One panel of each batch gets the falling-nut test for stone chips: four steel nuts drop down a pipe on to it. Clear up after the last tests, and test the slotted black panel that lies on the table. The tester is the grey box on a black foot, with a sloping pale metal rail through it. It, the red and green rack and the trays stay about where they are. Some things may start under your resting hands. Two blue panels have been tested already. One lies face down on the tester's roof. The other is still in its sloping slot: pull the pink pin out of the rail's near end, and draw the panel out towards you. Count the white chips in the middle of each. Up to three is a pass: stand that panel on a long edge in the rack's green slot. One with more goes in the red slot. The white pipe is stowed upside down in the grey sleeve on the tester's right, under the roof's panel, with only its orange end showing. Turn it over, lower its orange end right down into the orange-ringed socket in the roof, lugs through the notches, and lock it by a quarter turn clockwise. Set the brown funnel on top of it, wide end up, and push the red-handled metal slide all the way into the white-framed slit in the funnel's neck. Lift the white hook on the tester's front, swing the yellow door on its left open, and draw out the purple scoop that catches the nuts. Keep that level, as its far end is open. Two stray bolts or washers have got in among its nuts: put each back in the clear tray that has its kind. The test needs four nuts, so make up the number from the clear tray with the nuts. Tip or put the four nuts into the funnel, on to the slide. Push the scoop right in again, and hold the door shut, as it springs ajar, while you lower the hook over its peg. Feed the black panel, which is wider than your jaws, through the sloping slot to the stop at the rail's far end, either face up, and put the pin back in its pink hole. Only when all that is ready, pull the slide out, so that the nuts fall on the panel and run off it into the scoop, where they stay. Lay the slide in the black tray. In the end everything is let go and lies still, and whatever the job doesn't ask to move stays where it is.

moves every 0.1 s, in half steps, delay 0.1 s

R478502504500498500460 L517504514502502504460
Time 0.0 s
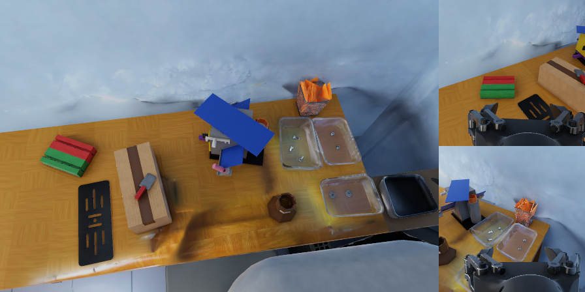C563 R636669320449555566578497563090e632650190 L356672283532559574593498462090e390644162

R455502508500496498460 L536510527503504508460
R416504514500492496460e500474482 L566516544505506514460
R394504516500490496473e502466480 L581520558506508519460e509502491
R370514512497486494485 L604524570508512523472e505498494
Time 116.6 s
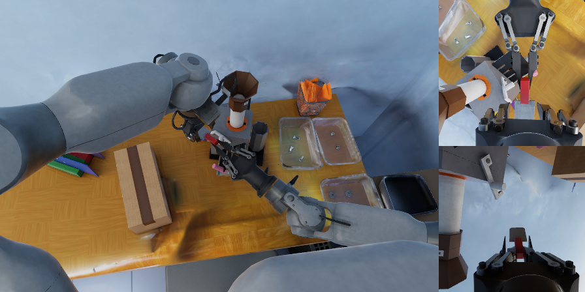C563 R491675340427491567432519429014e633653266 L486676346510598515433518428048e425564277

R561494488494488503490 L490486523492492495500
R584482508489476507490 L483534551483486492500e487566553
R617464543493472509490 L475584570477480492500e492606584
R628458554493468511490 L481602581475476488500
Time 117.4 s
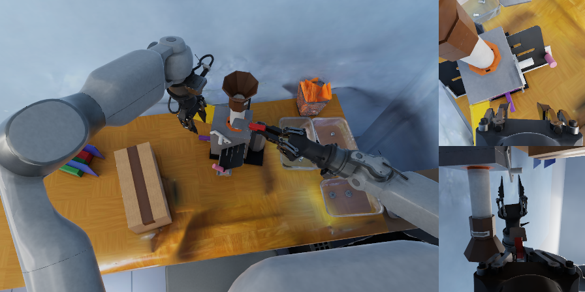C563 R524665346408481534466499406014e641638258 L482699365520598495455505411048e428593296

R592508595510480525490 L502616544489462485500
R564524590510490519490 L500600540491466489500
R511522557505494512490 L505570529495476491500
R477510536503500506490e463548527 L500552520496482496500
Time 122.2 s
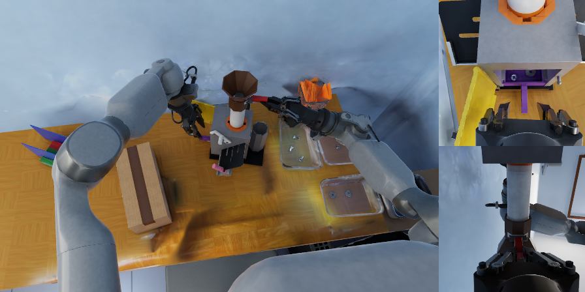C563 R524667368408465515484501401014e619667276 L482726376532595494484499401048e431622302

R490498499
R490500497e492512495
R490500499e492514495
R492500499
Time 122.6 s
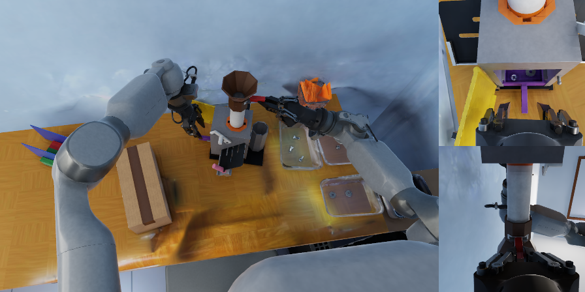C563 R523667368407465515484501401014e618668276 L482726376532595494484499401048e431622302

R492500499
R492500499
R492500497
R494500497
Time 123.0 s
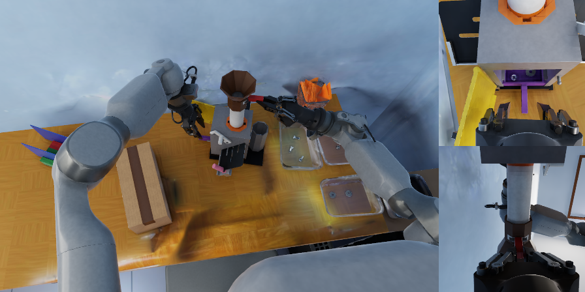C563 R521667368408465515484501401014e617669276 L482726376532595494484499401048e431623302

R496500498
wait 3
R498500498500500500516 L508522497500498500495
R500500498500500500516 L514542495500498500495
R500502498500500500514 L519550490500500500490
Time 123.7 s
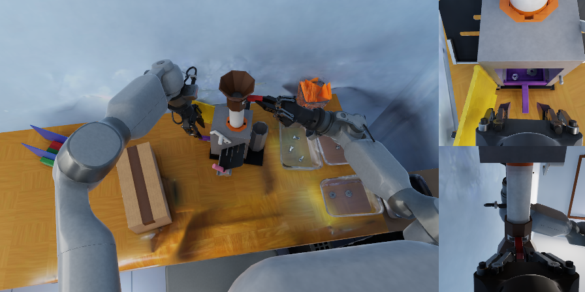C563 R521666368408465515484501401020e617669276 L482728376532595494485499401046e432624302

R502502500500500500505 L519546492500500500490
L510526497500500500490
L504510498500500500495
hold
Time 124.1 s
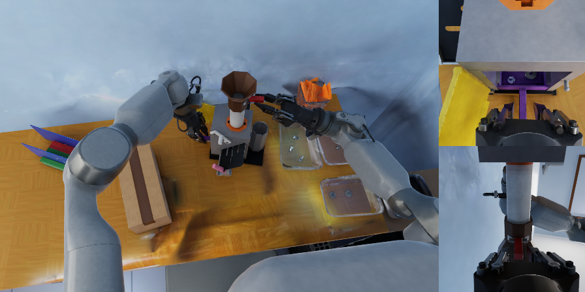C563 R521666368408465515484501401029e617669276 L485735374533594494485499401034e434628303

hold
hold
hold
hold
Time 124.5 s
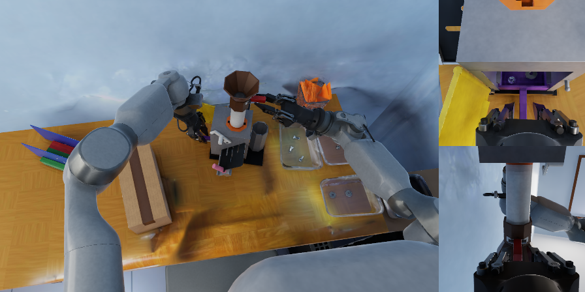C563 R521667368408465515484501401029e617669276 L485735374533594494485499401033e434628303

hold
hold
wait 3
L500500500500500502467
L500500500500500500467
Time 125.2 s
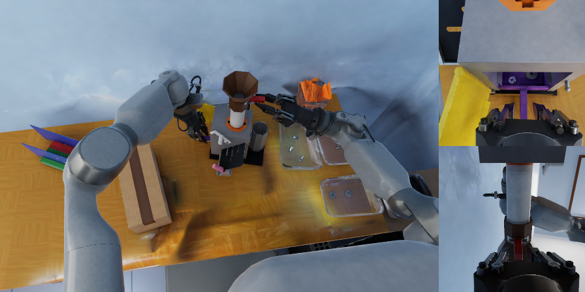C563 R521667368408465515484501401029e617669276 L485735375532594494485499401028e434628303

L502500500500500500478
L502500500500500500489
L502500500500500500489
L502500500500500500489
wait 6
R520506496 L482500502
R543510492 L463500505
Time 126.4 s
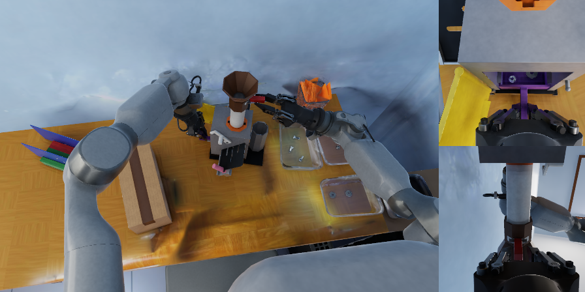C563 R521667368408464514484501401029e618669276 L485735375532594494485499401012e433628303

R555518493486508499500 L443500507
R553518491470514497500 L437500508
R538522477458516496500 L437500508
R528520475452518496500 L437502510
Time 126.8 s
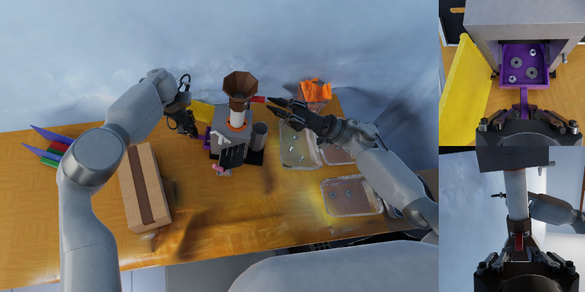C563 R530669367409467526477487404029e625665268 L475735376532594495485499401012e430628302

R523520470448518495500 L437500510
R523520470448518495500 L437498508
R523520470448516495500 L443480507
R521520470448516495500 L449464505
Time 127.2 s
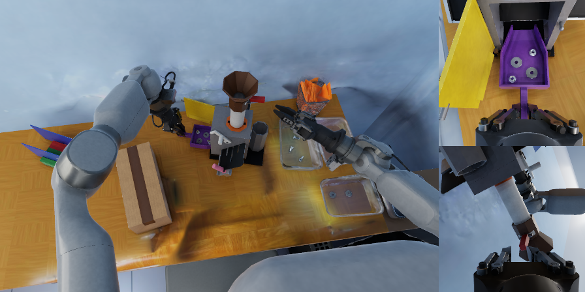C563 R536673364414482549464454419029e638651255 L464734378532594494485499401012e427629301

R523518472448518495500 L463442509
R521518472448518495500 L471430507
R519518472448518495500 L480424504
R519516472450518495500 L482422504
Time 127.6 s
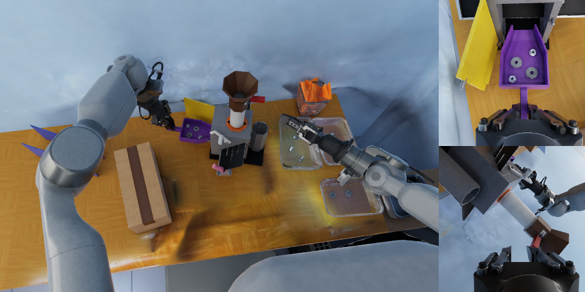C563 R540676360423505563453428449029e644631247 L456723379532595494485499401012e423623299

R519514472450518495500 L470428493
R520514474450518495500 L457436484500496498490
R520508476452518496500 L452448449500488500490
R520504480452518498500 L461458422500484500490
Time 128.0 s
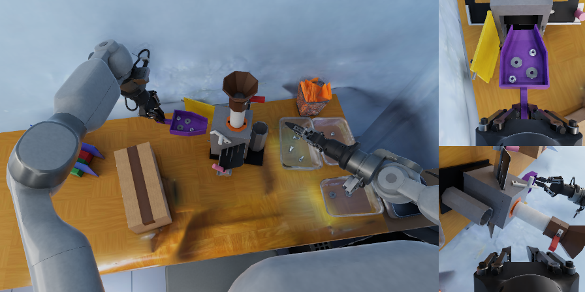C563 R545681356433532567447416487029e646615242 L449709377532595496489500401012e414614295

R518504480452518498500e500478474 L473464401498486498490
R518502484452518496500e502498480 L481468398498486498490
R515496485454518498500 L498474395498486500490
R515494487456518500500 L514480393498488500490
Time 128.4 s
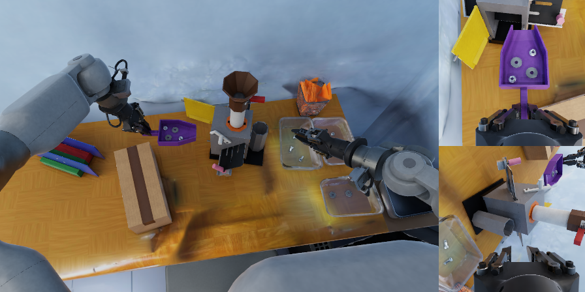C563 R550685352444558558446420527029e646611238 L442702360532595501503500400012e395602280

R515502485454518500500 L540492393498492498490e442492430
R515502489454518500500 L555500401498492498490e453502441
R513500491454518500500 L571508406500496498490
R511500491454520502500 L574508412500496498490
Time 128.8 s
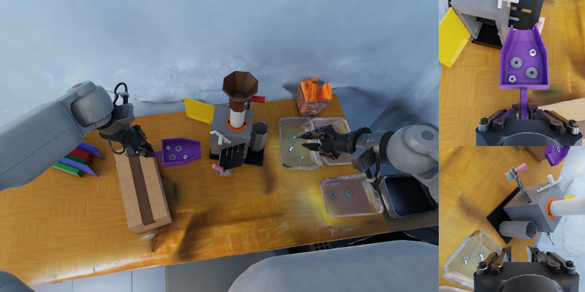C563 R555688347453578540451438562029e646619242 L448701341532595503512500401012e385600267

R507500493453520504500 L572510412498496498490
R507502493453518504500 L572510414498496498490
R505500494453518504500 L574512416500492498490e499490494
R505502494454520502500e469536577 L578518417498490498490e506488503
